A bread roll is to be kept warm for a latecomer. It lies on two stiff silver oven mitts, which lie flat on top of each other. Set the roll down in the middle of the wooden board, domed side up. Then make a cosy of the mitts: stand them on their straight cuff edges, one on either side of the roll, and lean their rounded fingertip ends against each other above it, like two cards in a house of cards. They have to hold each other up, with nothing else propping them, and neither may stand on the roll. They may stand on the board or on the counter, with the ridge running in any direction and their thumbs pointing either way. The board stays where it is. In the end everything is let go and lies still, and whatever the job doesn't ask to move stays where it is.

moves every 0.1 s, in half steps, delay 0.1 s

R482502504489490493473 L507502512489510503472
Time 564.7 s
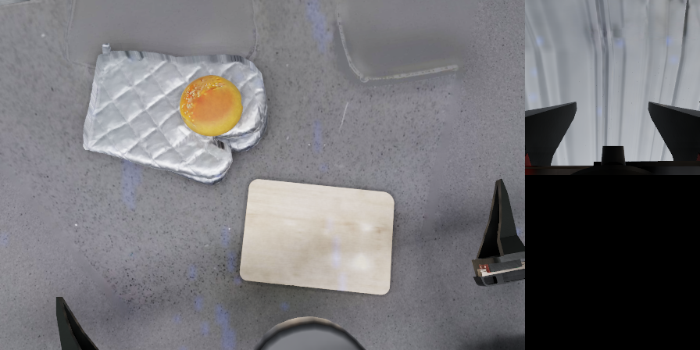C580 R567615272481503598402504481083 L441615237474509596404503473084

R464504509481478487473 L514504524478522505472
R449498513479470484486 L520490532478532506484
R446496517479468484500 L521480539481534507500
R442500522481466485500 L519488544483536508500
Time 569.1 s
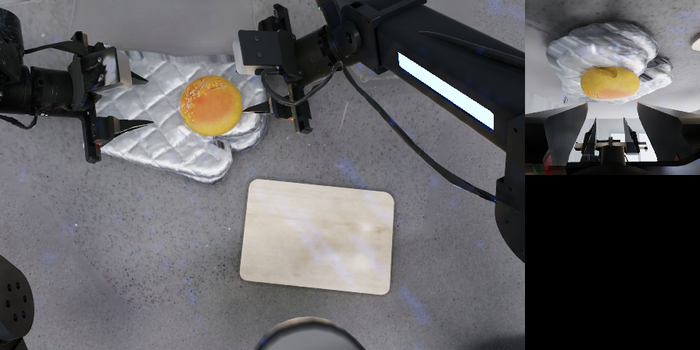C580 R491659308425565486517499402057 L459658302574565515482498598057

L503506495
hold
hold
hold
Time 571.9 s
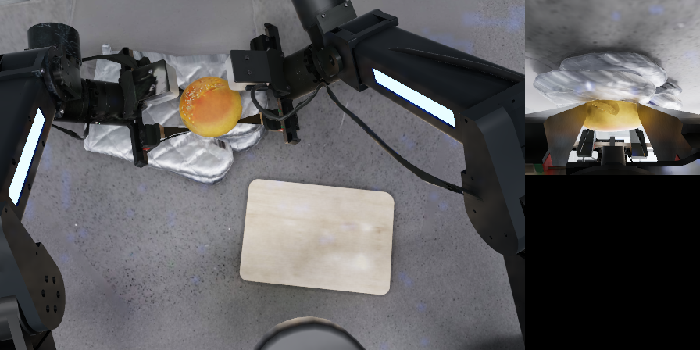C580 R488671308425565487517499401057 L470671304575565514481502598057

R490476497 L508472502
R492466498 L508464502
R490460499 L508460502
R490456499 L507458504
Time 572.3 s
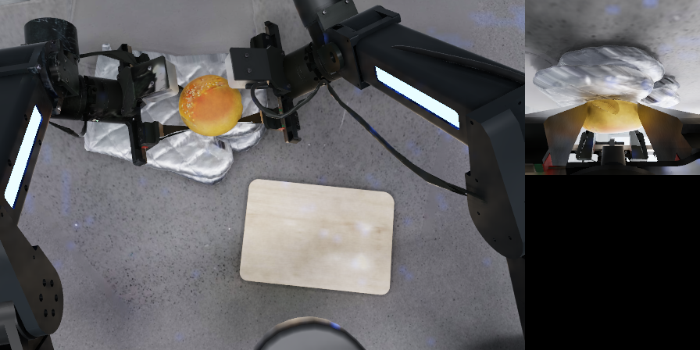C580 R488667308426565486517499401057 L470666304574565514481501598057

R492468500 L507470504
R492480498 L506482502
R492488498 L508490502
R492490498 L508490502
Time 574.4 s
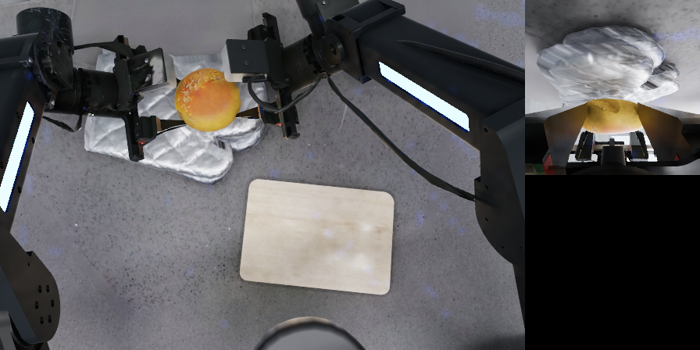C580 R488664307425565486517499401057 L471663304574566514481500598057

R526494472 L530494473
R533494468 L535492468
R541498461 L543494462
R545498456 L547498457
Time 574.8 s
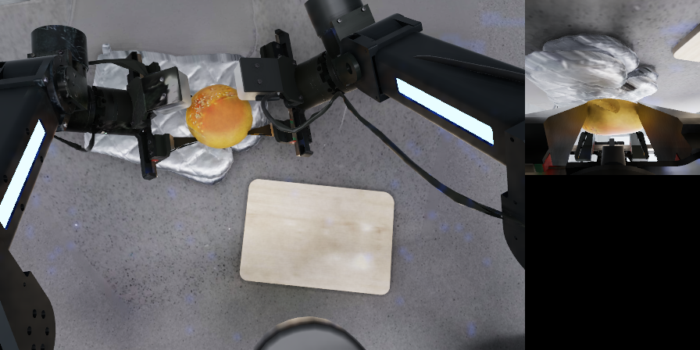C580 R493663300426566486517498401057 L476662297575565513482501598057

R550498453 L548500453
R559504458502504499500 L540506453
R571518459502506492500 L521512458502494507500
R573522459502506492500 L519516461502492507500
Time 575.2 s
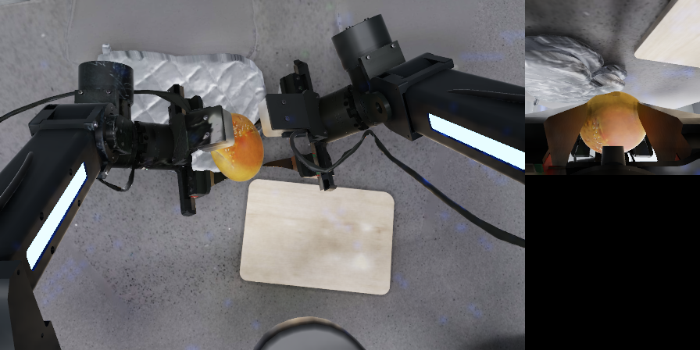C580 R499661288423562484520499402057 L491661284578562510486502599057

R573526459502506492500 L520522462502492509500
R570530461502506492500 L520526464504492509500
R570536461502506492500 L519530466504492509500
R569536458502506492500 L519532468504490509500
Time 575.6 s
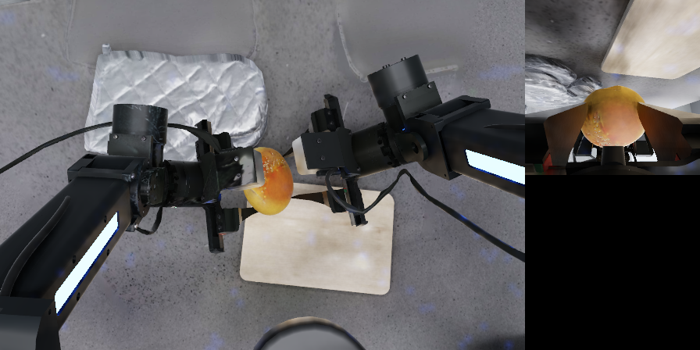C580 R509664278423561484519499402057 L500664273578561509487503599057

R549528478503506490500 L501524490503490511500
R549526478503506490500 L502522492505490512500
R558530470502506492500 L509526482506490510500
R552530477498506491500 L503524488504490509500
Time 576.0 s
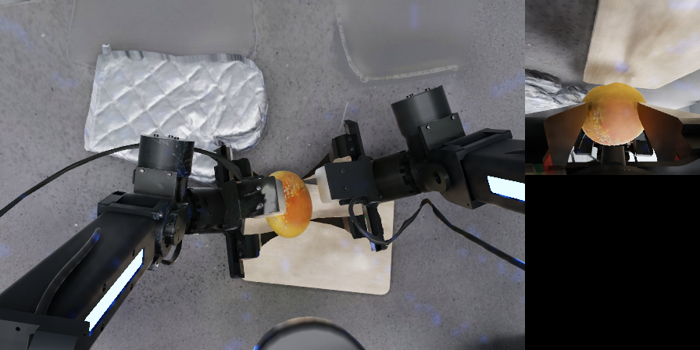C580 R517668269423561485519499402057 L507668264578562509487503599057

R544528481500504492500 L499524498504488509500
R545530477501504490500 L496524499506488510500
R546532473499504489500 L497526495505490512500
R536524489501504490500 L490518508506490510500
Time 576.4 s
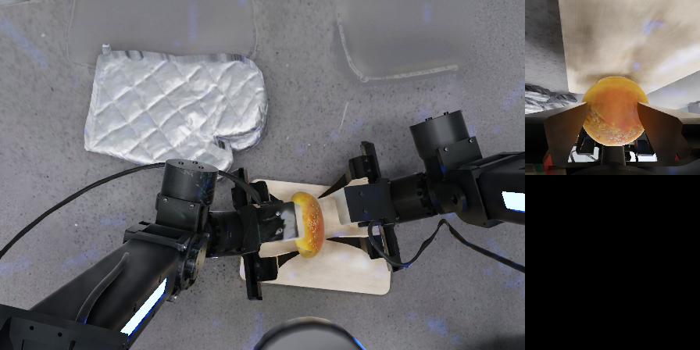C580 R521670264423561485519499402057 L512670258578562508488503599057

R531524494500506492500 L484522514504488509500
R532528490498506491500 L484526514504488509500
R532532488497506489500 L483530508503488511500
R531530492497504489500 L483526510503488511500
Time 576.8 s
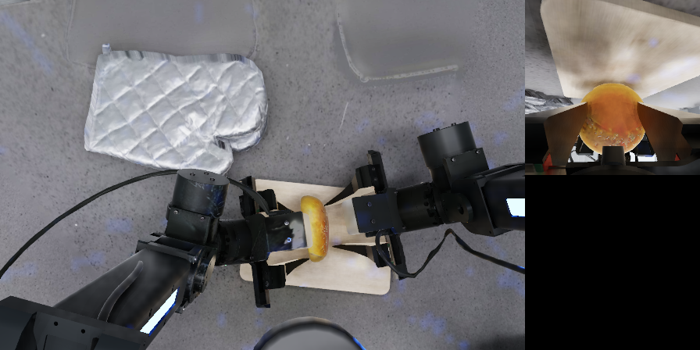C580 R523672263422561485519501402057 L513672257578561509487502599057

R529524493499504489500 L481522516504490509500
R526526495499506489500 L479522517504490509500
R526528495497506489500 L479526517504488509500
R526532497497506489500 L479526517504488509500
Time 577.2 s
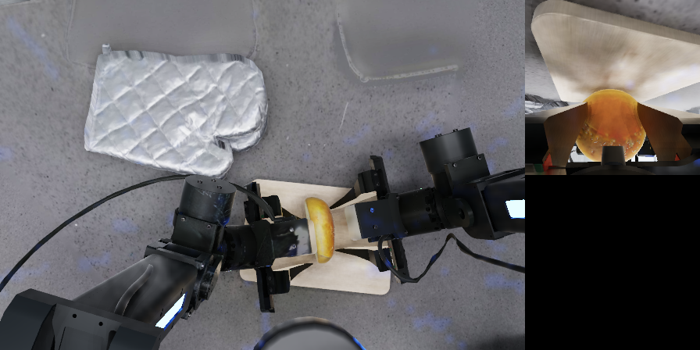C580 R524674262422561486519501402057 L515674256578561509487502599057

R526528497497504489500 L479524517503490511500
R524522496496504491500 L476518520503490511500
R523518498496506491500 L476516520504490509500
R523516498496506491500 L474514520504490509500
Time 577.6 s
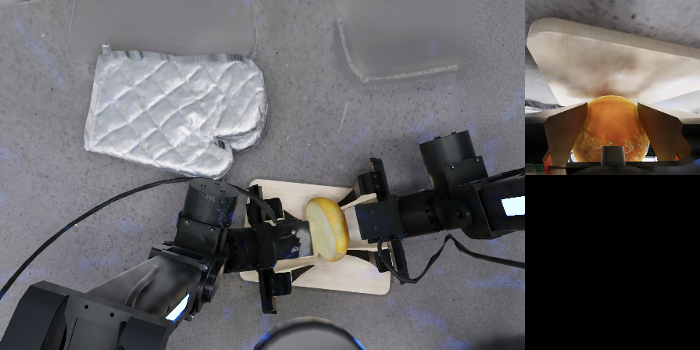C580 R524676262422561485519501402057 L515676255578562509487502599057

R521514497496506491500 L474514520504490509500
R521514497497504489500 L474512520504490509500
R518514496498504491500 L474512520504490509500
R513510497498502493500 L481510516502492509500
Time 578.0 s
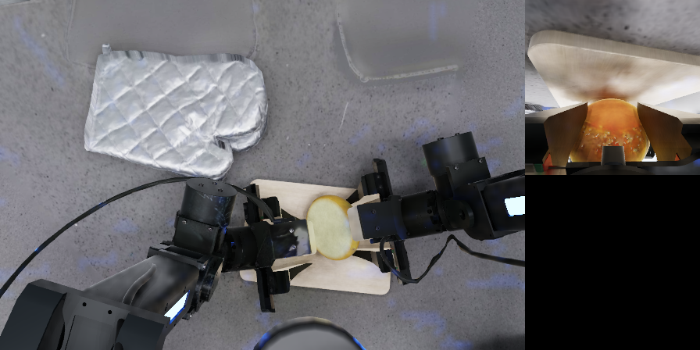C580 R526677261423563486518500402057 L514676256577563511485501599057

R506504500 L490506508501496504500
L495504505
L497502503
hold
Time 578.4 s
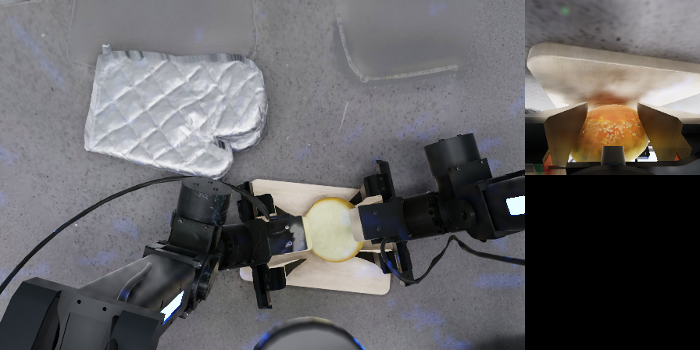C580 R527678261425564486517498401057 L512678257575565513483500599057

hold
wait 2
R499494502 L496500501500498500493
R499486502 L492498498500498500493
R500482500 L490498497
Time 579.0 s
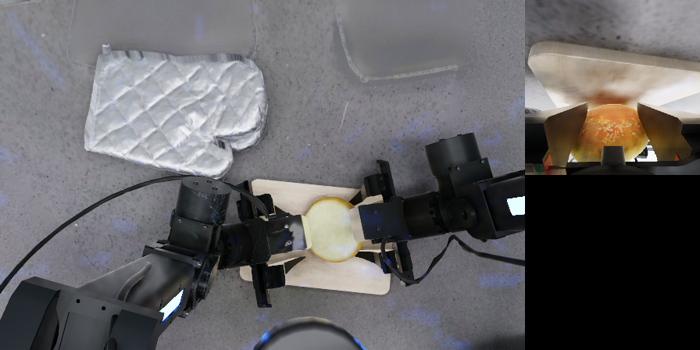C580 R527677261425564486517498401057 L512678258575565513483500598053

R500482500 L492496498
R499482498500500500492 L493496496
R497480497500500500492 L493496496
R495480497 L493496496500502500493
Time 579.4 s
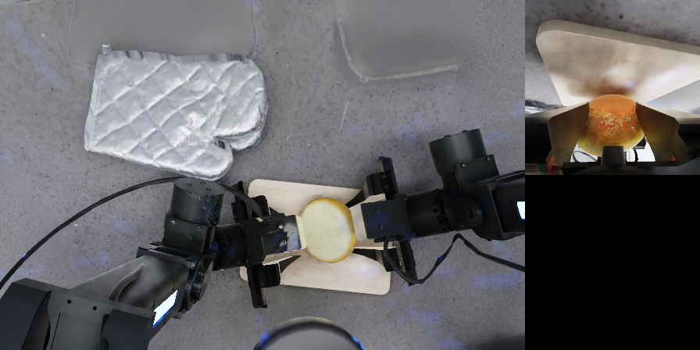C580 R527673262425564487517500401050 L510678258575565514482500598051

R493482496 L495496495500502500493
R495490495 L497496495
R495492497 L499496496
R493490496 L497496495
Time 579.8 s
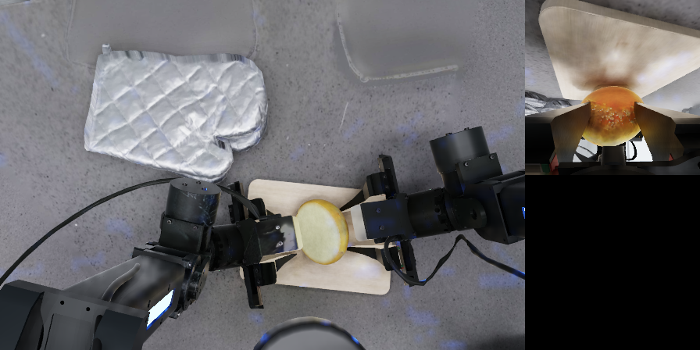C580 R526670261425564487517500402050 L509678258574565514482500598045

R491490495 L499496496
R490490497 L497496495
R490490497 L497496495
R490492497 L498496493
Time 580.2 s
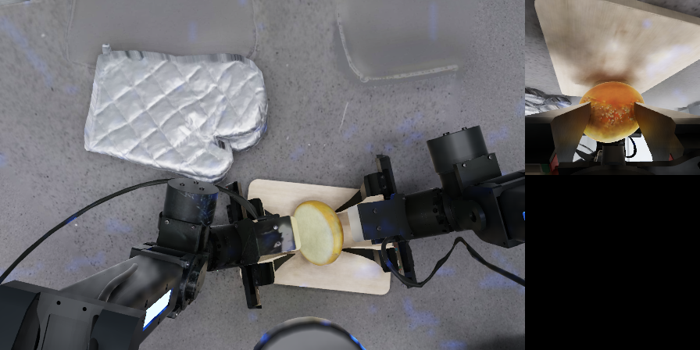C580 R525668261425564487517500402050 L508678258574566514482499598045

R494496498 L502496494
L503496495
L503496497
L503494497
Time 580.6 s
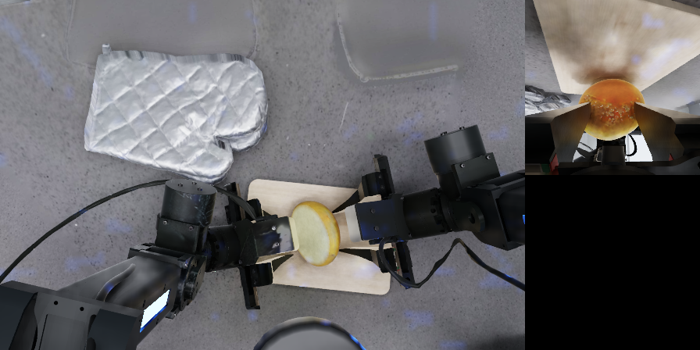C580 R524668261425564486517500402050 L508678257574566514482499598045

L503496497
hold
hold
hold
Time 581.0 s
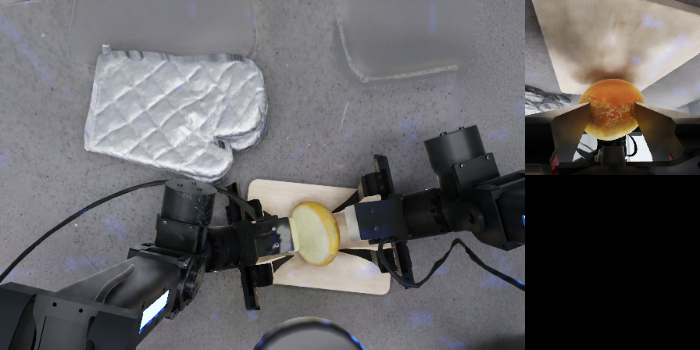C580 R524668261425564486517499401050 L508677257575565514482500598045

hold
R496494499 L498500499
R492490498
R488488497 L496498499
R486490496 L496498499
R484492498 L496498501
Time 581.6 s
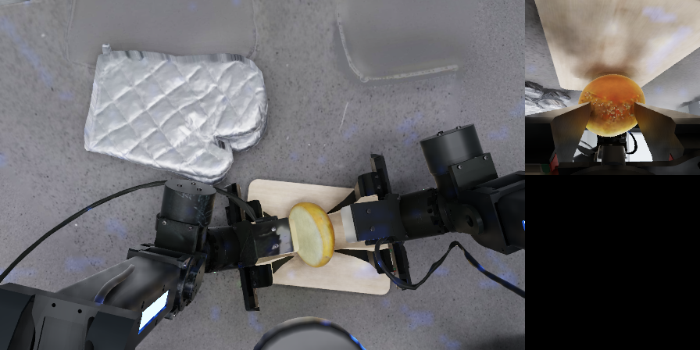C580 R522666260425564486518499402050 L508677257575565513483500598045

R482494497 L496500501
R480496499 L496500501
R480498499 L496498501
R482500499
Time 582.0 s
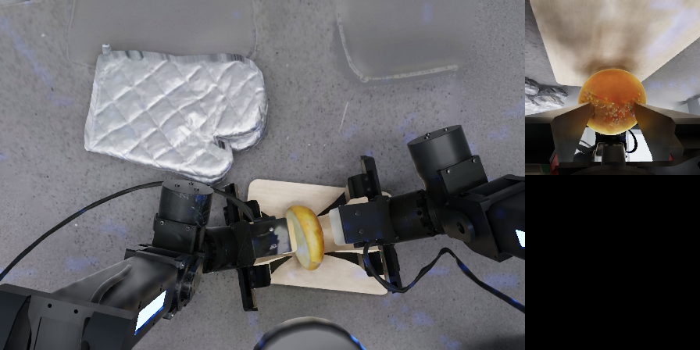C580 R519665259425565486518499402050 L507677257575565513482500598045

R482500499
R489500501
R489502501
R487502501
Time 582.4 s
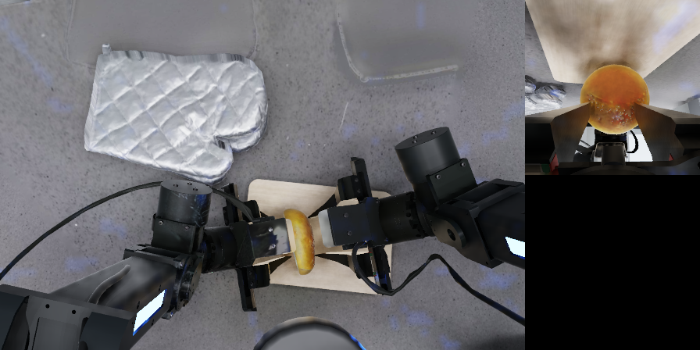C580 R516665259425564486518499402050 L507677257575565513483500598045

R489502501
R489504501
R487504501
R489502501
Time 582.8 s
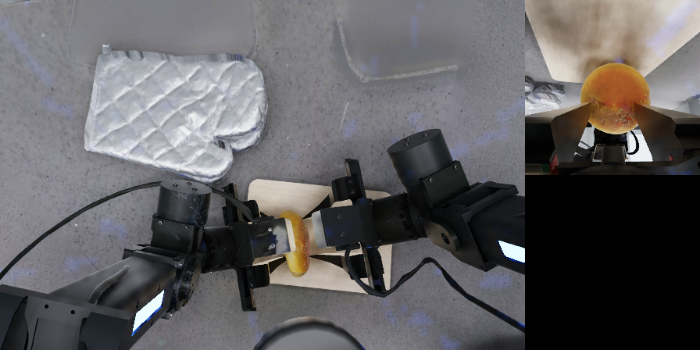C580 R514665258425565486518499402050 L507677257575565513483500598045

R495502503
R499502504
R499502504
R499502504
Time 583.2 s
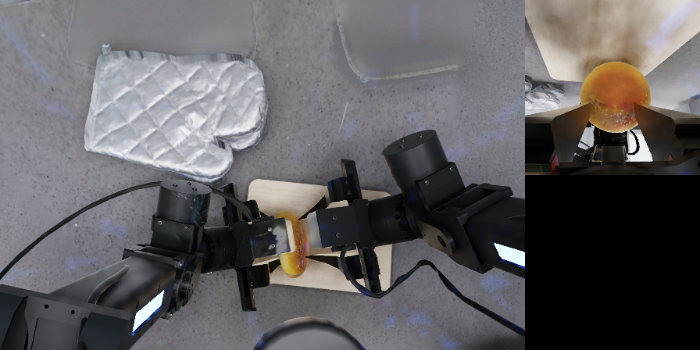C580 R513665258425565486517499402050 L507677257575565513482500598045

hold
hold
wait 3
R498500499 L495500497
L489500493
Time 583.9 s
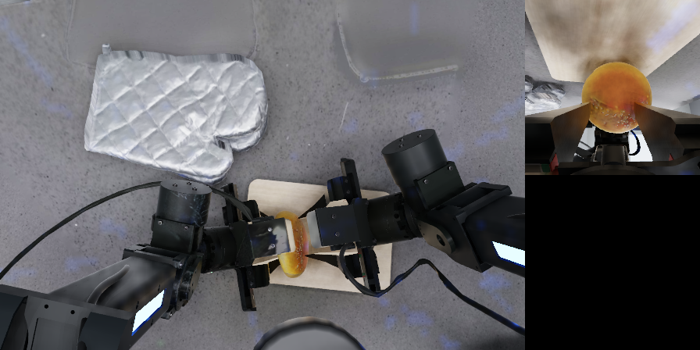C580 R513665259425565486517499401050 L507677257575565513482500598045

L484500490
R496500499 L480500489
R494500498 L478500488
R494500498 L478500488
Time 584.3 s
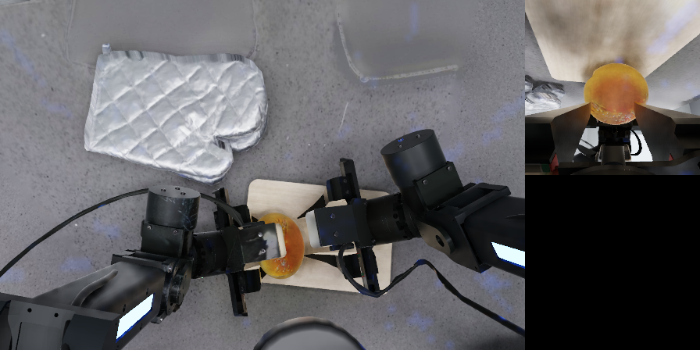C580 R512665259425565486517499402050 L503677255575565514482500598045

R494498498 L476500489
R494498498 L473500491
L471500492
L472500490
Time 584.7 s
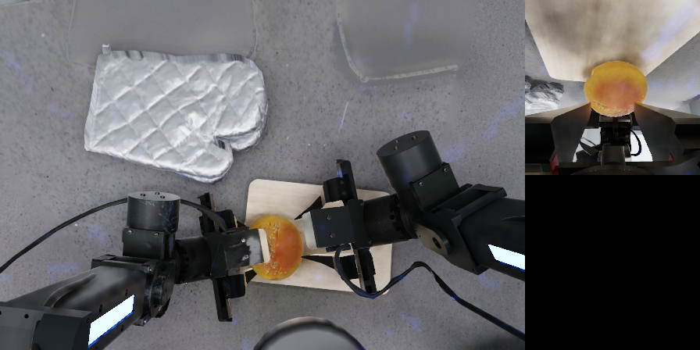C580 R511665258425565486517499402050 L498677253575565514482500598045

L470500490
L472500490
L483500493
L487500494
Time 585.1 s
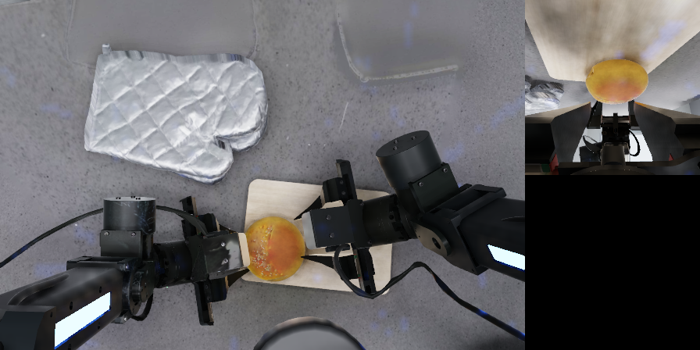C580 R511665258425565486517499402050 L492677252575565514482500598045

L487500494
L483500495
L490500497
L490500497
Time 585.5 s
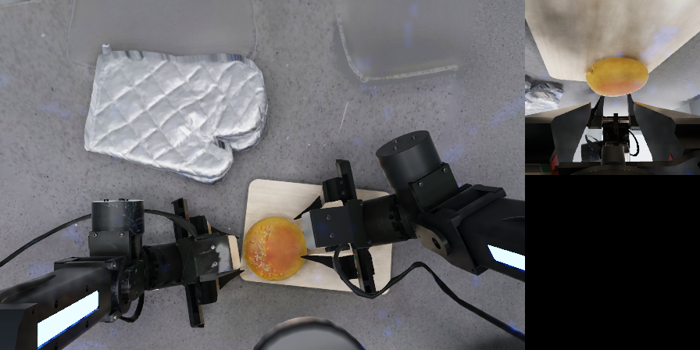C580 R511665258425565486517499402050 L489677251575565514482499598045

L488500497
L486500496
L489500495
L495500497
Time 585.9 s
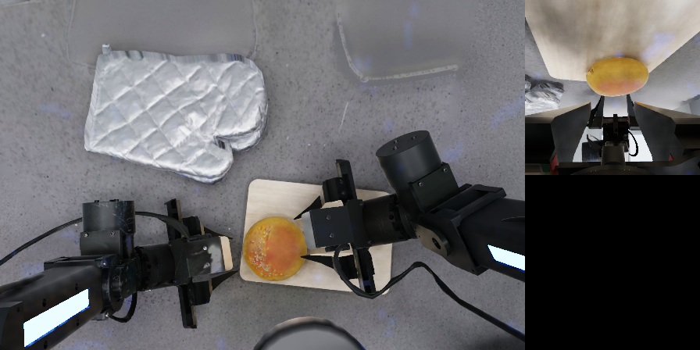C580 R511665258425565486517499402050 L487677251575565514482499598045

hold
hold
hold
R522488510 L510500501
R542476521 L520500503
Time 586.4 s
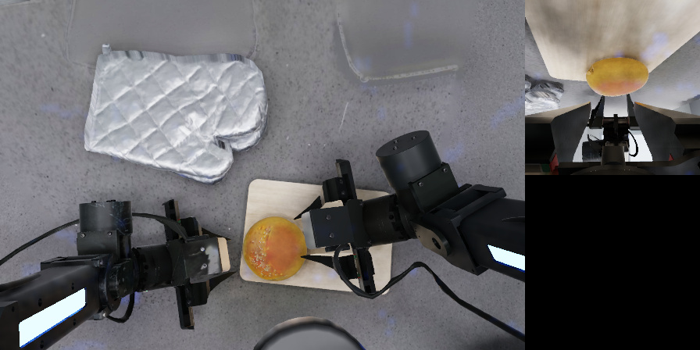C580 R512664259425565487516499401050 L487677251575565514482500598045

R545472526499504498500 L524502504
R538474520495506495500 L524502504
R522478527495516488519 L522502504
R509484536494522482519 L519504505
